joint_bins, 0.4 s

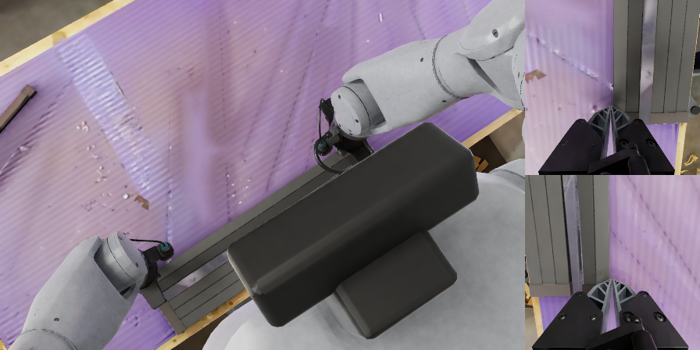R joints -58 -59 -17 -50 16 12 17, 223 -224 16, 1 9 -100, 100 3 1, 0. L joints 70 -59 -7 -54 3 19 -24, 212 204 16, 1 -9 -100, -100 -3 -1, 0. Camera 59 53 1147, 17 -11 -98, -54 -84 0

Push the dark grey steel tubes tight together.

136 139 128 109 127 136 131 0 124 138 127 111 127 136 122 0
